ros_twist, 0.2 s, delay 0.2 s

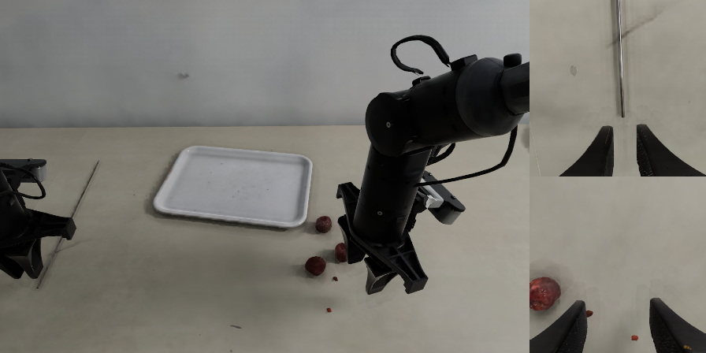R 314 -151 47, -1 3 -100, -95 -31 0, 43. L 329 296 46, 0 1 -100, 2 -100 -1, 18. Camera 1 -18 459, 77 -1 -63, -2 -100 -1

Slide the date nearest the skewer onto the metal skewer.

right_twist: {linear: {x: 0.080, y: 0.172, z: 0.010}, angular: {x: -0.01, y: -0.04, z: 0.51}}
right_gripper: {position: 0.044}
left_twist: {linear: {x: 0.000, y: 0.000, z: 0.000}, angular: {x: 0.00, y: 0.00, z: 0.00}}
left_gripper: {position: 0.018}
